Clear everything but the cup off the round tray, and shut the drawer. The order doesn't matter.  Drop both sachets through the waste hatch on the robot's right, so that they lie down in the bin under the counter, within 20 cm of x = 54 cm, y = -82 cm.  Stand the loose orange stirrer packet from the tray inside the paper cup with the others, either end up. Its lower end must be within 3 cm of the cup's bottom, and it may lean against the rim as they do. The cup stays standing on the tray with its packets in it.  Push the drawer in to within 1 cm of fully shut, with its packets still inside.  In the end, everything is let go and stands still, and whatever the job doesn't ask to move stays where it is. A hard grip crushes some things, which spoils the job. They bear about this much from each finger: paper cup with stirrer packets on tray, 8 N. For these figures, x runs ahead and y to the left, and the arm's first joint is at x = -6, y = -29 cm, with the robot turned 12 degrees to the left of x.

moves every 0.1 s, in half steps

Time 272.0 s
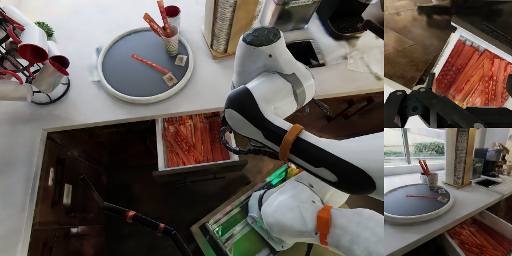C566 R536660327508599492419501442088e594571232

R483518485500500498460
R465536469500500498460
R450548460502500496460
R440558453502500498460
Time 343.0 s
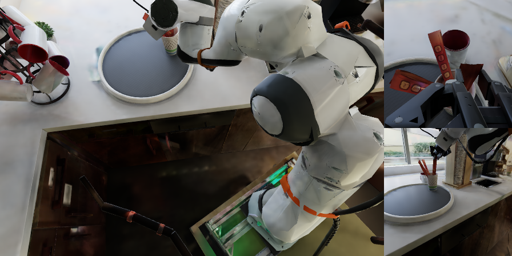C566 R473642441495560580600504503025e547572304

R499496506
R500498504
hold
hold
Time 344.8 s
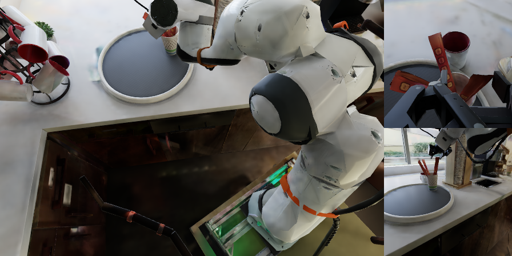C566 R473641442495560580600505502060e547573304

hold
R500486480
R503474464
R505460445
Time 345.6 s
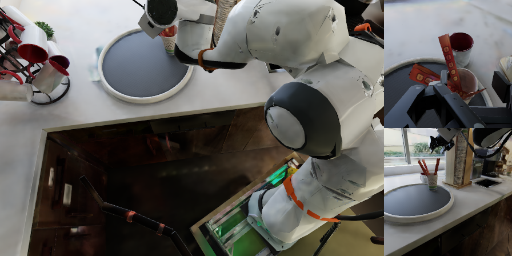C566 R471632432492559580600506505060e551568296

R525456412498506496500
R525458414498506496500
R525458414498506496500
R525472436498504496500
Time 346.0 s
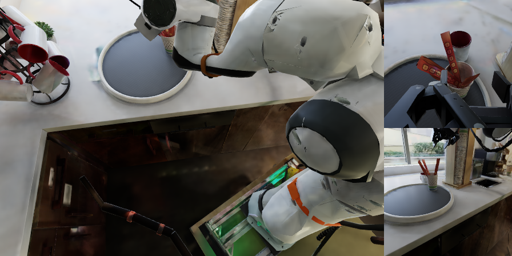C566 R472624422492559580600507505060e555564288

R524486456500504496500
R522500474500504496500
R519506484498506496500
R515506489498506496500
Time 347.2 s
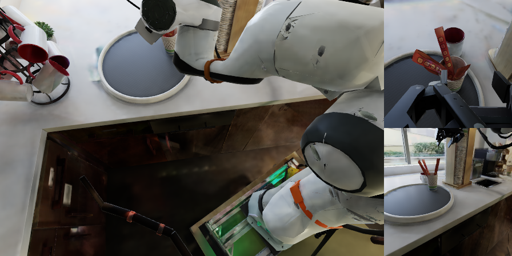C566 R475623417496560580600505502060e558562284

hold
R496500502
R496500502
hold
hold
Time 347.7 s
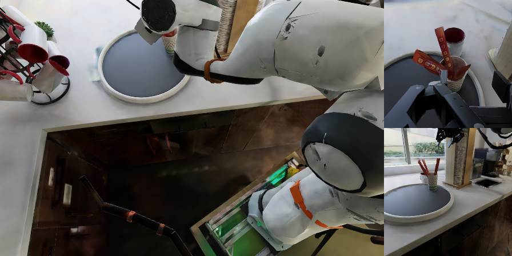C566 R475623417496560580600505502060e558562284

hold
hold
hold
hold
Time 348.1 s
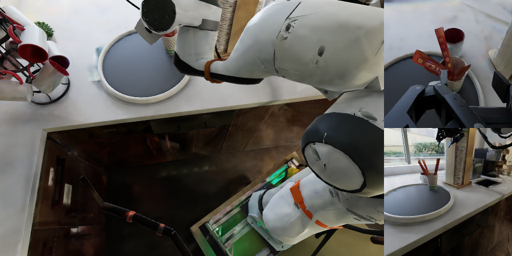C566 R475623417496559580600505502060e558562284

hold
hold
hold
hold
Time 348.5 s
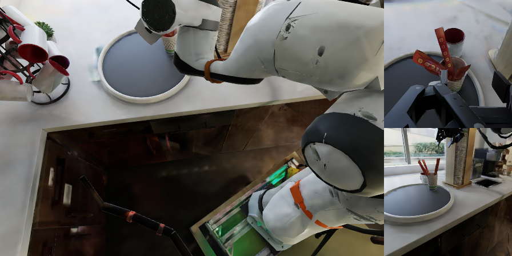C566 R475623417496559580600504502060e558562284

hold
hold
hold
hold
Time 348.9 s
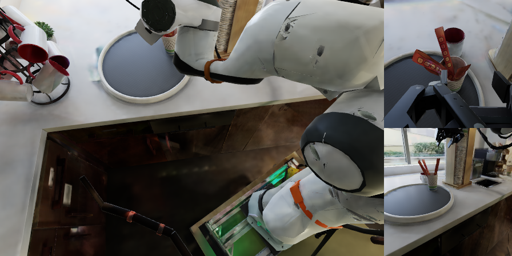C566 R475624417496560580600504502060e558562284

done
